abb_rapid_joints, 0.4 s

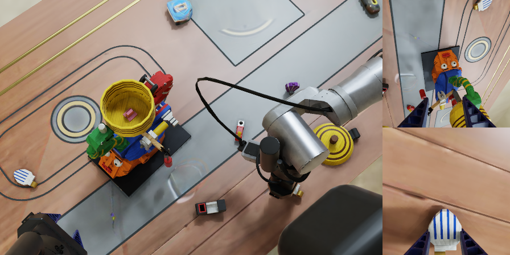R joints -81 -67 72 -131 -91 85 -28, 227 -172 23, -8 -3 -100, 37 -93 0, 33. L joints -73 98 -32 -109 111 82 -47, 397 257 276, 39 -24 -89, 92 17 35, 39. Camera 142 183 1201, 26 -21 -94, -63 -78 0
T_ROB_R: MoveAbsJ [-80.7,-66.5,72.2,-131.0,-90.9,85.2,-27.8], vmax, fine, tool0;
T_ROB_R: g_MoveTo 33.0;
T_ROB_L: MoveAbsJ [-73.1,98.5,-32.2,-108.9,111.4,82.0,-47.0], vmax, fine, tool0;
T_ROB_L: g_MoveTo 39.3;

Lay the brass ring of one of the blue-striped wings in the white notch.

T_ROB_R: MoveAbsJ [-86.8,-64.0,68.4,-130.3,-97.5,89.9,-35.8], vmax, fine, tool0;
T_ROB_R: g_MoveTo 0.0;
T_ROB_L: g_MoveTo 37.8;
